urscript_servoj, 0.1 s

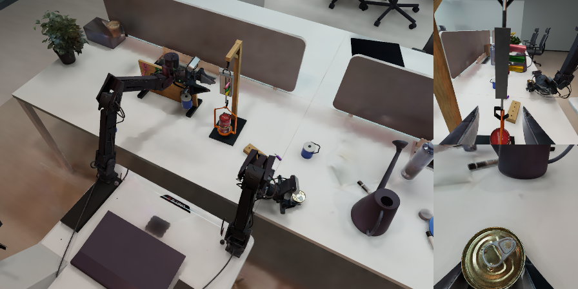R joints 5 103 23 31 57 45, 297 -427 14, 40 -81 -42, -89 -45 1, 52. L joints -9 111 82 26 75 3, 448 63 283, 10 -100 -1, -99 -10 3, 46. Camera -399 -448 1189, 53 30 -80, 49 -87 0
servoj([0.0882, 1.7902, 0.3971, 0.5436, 0.9973, 0.7883]) # right
rq_move(104) # right
servoj([-0.1545, 1.9341, 1.4306, 0.4613, 1.3081, 0.0523]) # left
rq_move(120) # left

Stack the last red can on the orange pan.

servoj([0.1023, 1.7162, 0.4137, 0.4331, 1.0054, 0.8059]) # right
rq_move(222) # right
